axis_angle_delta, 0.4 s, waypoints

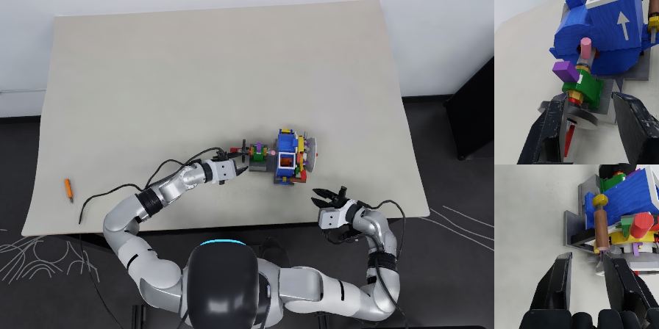R 238 -220 100, 55 68 -49, 71 -7 70, 24. L 333 -24 121, 40 -81 -42, -88 -21 -43, 33. Camera -10 -36 1051, 34 0 -94, -1 -100 -1

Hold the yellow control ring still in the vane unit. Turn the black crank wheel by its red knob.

right position: -1.2 0.8 4.4; rotation: -0.56 -0.57 -0.60 13.4; gripper: 2.4
left position: 2.1 4.2 -1.8; rotation: 0.75 -0.64 -0.16 16.6; gripper: 3.4
